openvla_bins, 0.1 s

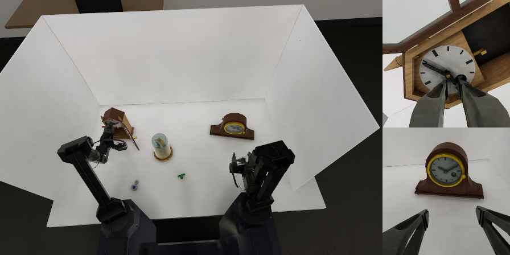R 250 134 1021, -2 -63 78, 100 -4 0, 66. L -445 -14 1132, 1 -83 55, -46 49 75, 12. Camera 1092, -2 -53 -85

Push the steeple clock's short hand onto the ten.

128 128 128 128 128 128 255 128 128 128 128 128 128 49
